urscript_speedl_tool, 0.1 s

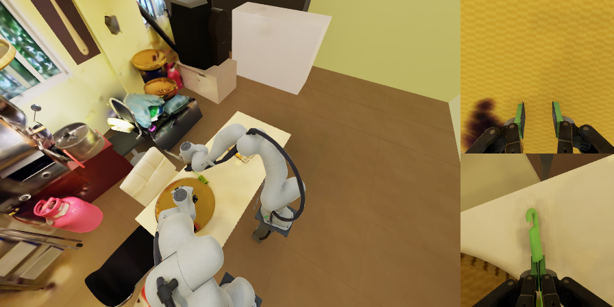R -298 1155 641, -5 100 6, 78 0 63, 4. L -290 1126 343, -11 98 14, 77 0 64, 41. Camera 1184, 0 82 57, 100 0 0

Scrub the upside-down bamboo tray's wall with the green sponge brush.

speedl(in_tool([0.085, -0.089, 0.003, 0.05, 0.09, -0.49]), a=5) # right
rq_move(255) # right
speedl(in_tool([0.000, 0.000, 0.000, 0.00, 0.00, 0.00]), a=5) # left
rq_move(139) # left
